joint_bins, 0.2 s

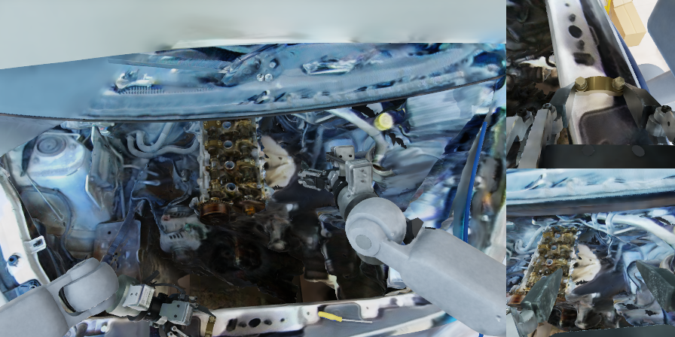R joints -80 -28 65 123 142 -22 43, 546 -219 1116, 81 12 -58, 14 -99 -1, 88. L joints 108 19 -73 -133 -60 14 51, 226 63 939, -18 -68 -71, -97 26 0, 54. Camera 49 -42 1960, 50 -2 -87, -7 -100 -1

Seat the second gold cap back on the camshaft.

128 128 128 128 128 128 128 255 125 127 126 128 125 130 131 103
